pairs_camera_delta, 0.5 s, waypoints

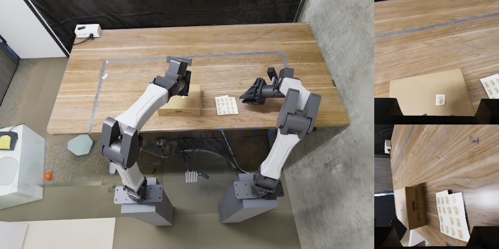R 262 -116 1033, -75 -8 66, 55 49 68, 30. L -26 -148 965, 17 -29 94, 98 16 -12, 36. Camera 952, -2 -47 -88

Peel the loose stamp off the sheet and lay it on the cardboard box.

done
